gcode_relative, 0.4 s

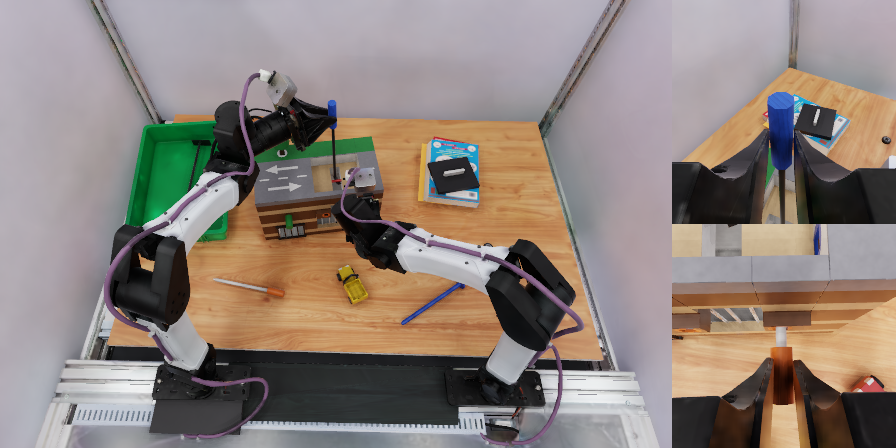R 342 -18 118, 82 12 -56, 15 -99 1, 16. L 447 47 343, 50 -86 14, -87 -50 1, 15. Camera -164 19 960, 51 1 -86, 2 -100 0

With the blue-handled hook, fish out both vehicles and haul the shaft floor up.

T1 G91 G1 X10.0 Y1.4 Z0.2 A0.0 B0.0 C0.0 S0.0
T2 G91 G1 X0.0 Y0.0 Z0.0 A0.0 B0.0 C0.0 S0.0
